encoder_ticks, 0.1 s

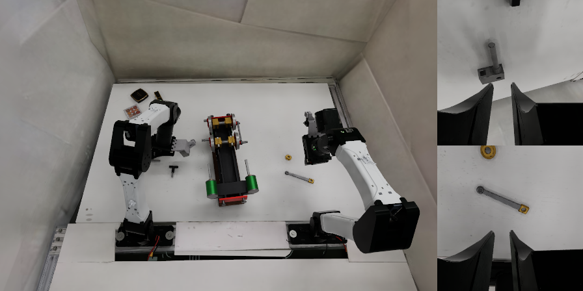R joints 5 69 57 -57 0 0, 232 -287 142, 36 4 -93, 9 -100 -1, 21. L joints -12 117 85 -75 -11 81, 312 312 59, -24 26 -94, -96 4 26, 23. Camera -178 44 953, 51 0 -86, -1 -100 0
2101,2832,2697,1401,2044,2048,21,1907,3383,3011,1200,1917,2966,23

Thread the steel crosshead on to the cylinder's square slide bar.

2101,2830,2697,1401,2044,2049,21,1906,3402,2984,1249,1918,2963,23
